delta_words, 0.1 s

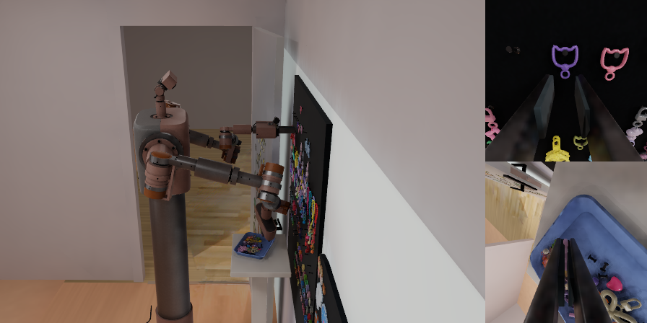R 98 986 1750, 0 82 58, 35 54 -76, 2. L 216 526 1841, 100 1 -1, -1 0 -100, 20. Camera 2194, 0 34 94, 100 0 0

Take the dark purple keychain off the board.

R left 1 down 2 near 1 tipaway 0 close 2 L right 0 tipaway 0 close 1
